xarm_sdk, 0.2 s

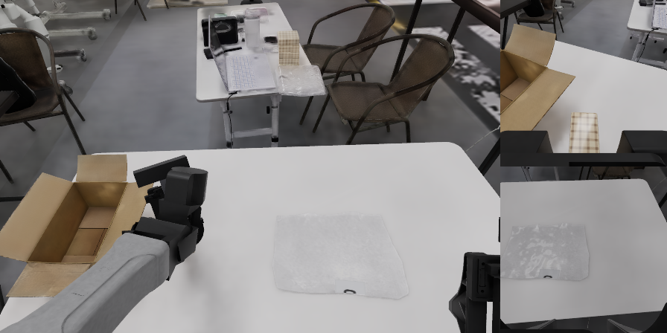R 332 -257 228, 74 -2 -67, -1 -100 2, 58. L 547 216 119, 75 42 -51, 49 -87 0, 21. Camera 157 23 655, 72 6 -70, 5 -100 -3
right.set_servo_cartesian([331.6, -256.9, 228.1, 178.2, -47.8, 0.9])
right.set_gripper_position(663)
left.set_servo_cartesian([547.2, 216.3, 119.3, -179.6, -59.5, 28.7])
left.set_gripper_position(237)

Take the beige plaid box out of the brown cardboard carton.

right.set_servo_cartesian([331.7, -256.9, 228.1, 178.2, -47.8, 0.9])
right.set_gripper_position(661)
left.set_servo_cartesian([544.3, 215.0, 113.8, -179.4, -59.1, 29.0])
left.set_gripper_position(207)
